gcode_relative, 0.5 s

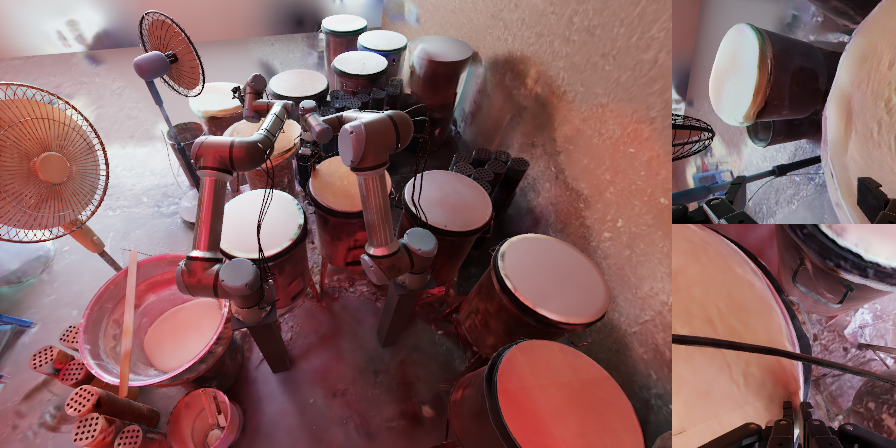R 594 -26 861, 0 -1 -100, 43 90 0, 8. L 989 282 987, 62 41 -67, -56 -36 -74, 88. Camera -548 115 1823, 62 -14 -77, -22 -98 0

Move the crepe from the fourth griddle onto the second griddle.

T1 G91 G1 X-0.6 Y-0.6 Z0.9 A0.0 B0.0 C0.0 S25.9
T2 G91 G1 X0.0 Y0.0 Z0.0 A0.0 B0.0 C0.0 S87.2
